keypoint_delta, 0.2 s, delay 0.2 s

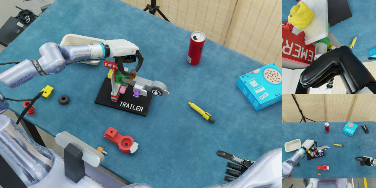R 235 965 422, -62 -4 78, 29 91 28, 44, tips -25 90 119, -43 123 140, -31 76 72, -48 78 65, -63 79 55. L -26 961 721, 45 73 -50, 76 -2 65, 18, tips 8 96 110, 30 111 137, 28 79 84, 44 75 72, 59 76 62. Camera 1135, 0 83 55, 100 0 0

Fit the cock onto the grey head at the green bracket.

R500500500498494498502506502t500500500i500500500 L498508500487500489515500512t500500500i500500500l500500500
